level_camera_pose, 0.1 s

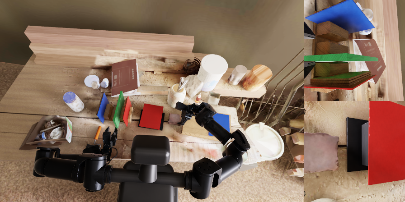R 210 1216 537, -50 86 8, 17 0 99, 107. L -266 1186 431, 0 37 93, 100 7 -3, 39. Camera 1292, 1 87 49, 100 -1 0
R552804384450586508517500599107 L434797358500537593600507497039

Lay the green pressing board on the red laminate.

R553804384450586508517500599107 L437798361512534593599501487038
